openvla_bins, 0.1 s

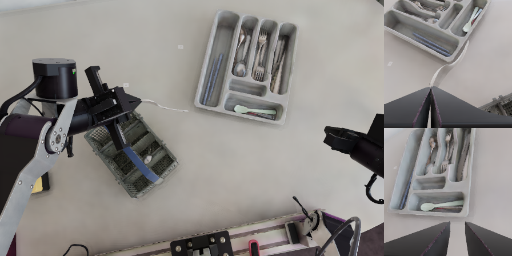R 318 6 563, -23 -39 89, 93 18 32, 15. L -121 -58 543, 51 -26 82, 33 94 10, 2. Camera 762, 0 -26 -96

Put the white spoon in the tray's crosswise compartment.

128 128 128 128 128 128 48 137 125 135 122 131 126 0
